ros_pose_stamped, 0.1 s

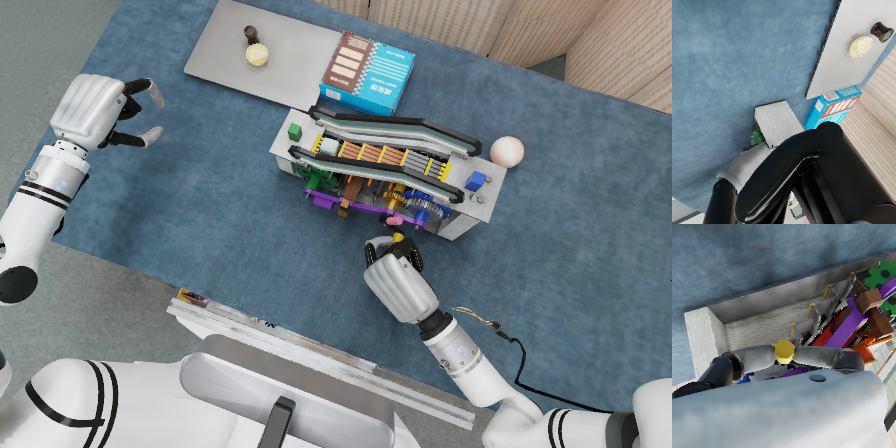R 293 -61 118, 78 13 -61, 8 95 31, 13, tips 3 101 116, -8 117 144, -14 81 85, -30 80 74, -46 82 66. L 346 367 189, 44 -57 -70, 88 14 45, 30, tips 8 96 123, 27 122 145, 22 86 74, 40 82 70, 57 84 62. Camera 138 -5 751, 24 8 -97, 33 -94 1
right_pose: {position: {x: 0.2932, y: -0.0607, z: 0.1182}, orientation: {x: 0.104, y: 0.891, z: 0.125, w: 0.424}}
right_gripper: {position: 0.0135}
right_thumb: {thumb_x: 0.0034, thumb_y: 0.1009, thumb_z: 0.1158}
right_index: {index_x: -0.0075, index_y: 0.1168, index_z: 0.1435}
right_middle: {middle_x: -0.0136, middle_y: 0.0808, middle_z: 0.0854}
right_ring: {ring_x: -0.0298, ring_y: 0.0804, ring_z: 0.0742}
right_little: {little_x: -0.0464, little_y: 0.0819, little_z: 0.0663}
left_pose: {position: {x: 0.3463, y: 0.3670, z: 0.1891}, orientation: {x: 0.653, y: 0.649, z: -0.046, w: 0.388}}
left_gripper: {position: 0.0296}
left_thumb: {thumb_x: 0.0083, thumb_y: 0.0955, thumb_z: 0.1231}
left_index: {index_x: 0.0274, index_y: 0.1221, index_z: 0.1448}
left_middle: {middle_x: 0.0216, middle_y: 0.0860, middle_z: 0.0736}
left_ring: {ring_x: 0.0404, ring_y: 0.0817, ring_z: 0.0697}
left_little: {little_x: 0.0568, little_y: 0.0839, little_z: 0.0616}

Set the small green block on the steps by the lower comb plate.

right_pose: {position: {x: 0.2932, y: -0.0608, z: 0.1180}, orientation: {x: 0.104, y: 0.891, z: 0.125, w: 0.424}}
right_gripper: {position: 0.0000}
right_thumb: {thumb_x: 0.0034, thumb_y: 0.1006, thumb_z: 0.1165}
right_index: {index_x: -0.0075, index_y: 0.1162, index_z: 0.1433}
right_little: {little_x: -0.0465, little_y: 0.0818, little_z: 0.0665}
left_pose: {position: {x: 0.3461, y: 0.3705, z: 0.1879}, orientation: {x: 0.649, y: 0.653, z: -0.041, w: 0.388}}
left_gripper: {position: 0.0360}
left_thumb: {thumb_x: 0.0083, thumb_y: 0.0957, thumb_z: 0.1229}
left_index: {index_x: 0.0274, index_y: 0.1216, index_z: 0.1447}
left_little: {little_x: 0.0568, little_y: 0.0839, little_z: 0.0617}
